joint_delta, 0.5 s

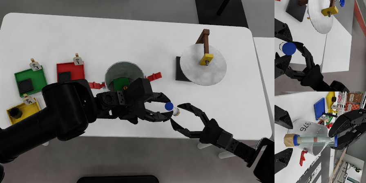R joints -25 -81 80 -104 -32 -32 2, 391 -193 168, 58 76 -29, 81 -51 30, 46. L joints -40 30 -55 -120 49 53 -13, 386 -145 260, 16 -85 -50, -98 -18 0, 27. Camera 168 21 962, 36 -9 -93, -2 -100 8

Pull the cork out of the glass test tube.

R499502499499506503494455 L500500500500501500500473
